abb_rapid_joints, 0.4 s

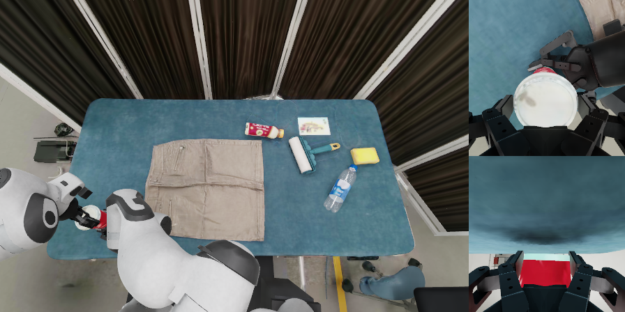R joints 58 55 11 -88 139 154 -26, 276 492 24, 2 89 -46, -100 2 0, 56. L joints 25 -9 14 -156 10 142 13, 284 487 131, -13 0 -99, -47 -88 6, 79. Camera 264 -6 884, 35 1 -94, 8 -100 2
T_ROB_R: MoveAbsJ [58.2,55.0,10.5,-87.8,138.6,153.7,-26.0], vmax, fine, tool0;
T_ROB_R: g_MoveTo 56.4;
T_ROB_L: MoveAbsJ [24.8,-8.5,13.6,-156.3,10.5,141.9,12.8], vmax, fine, tool0;
T_ROB_L: g_MoveTo 79.0;

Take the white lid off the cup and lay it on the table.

T_ROB_R: MoveAbsJ [58.0,54.8,10.5,-87.7,138.6,153.8,-26.0], vmax, fine, tool0;
T_ROB_R: g_MoveTo 56.3;
T_ROB_L: MoveAbsJ [25.1,-17.3,15.7,-160.8,8.0,143.6,17.3], vmax, fine, tool0;
T_ROB_L: g_MoveTo 69.0;
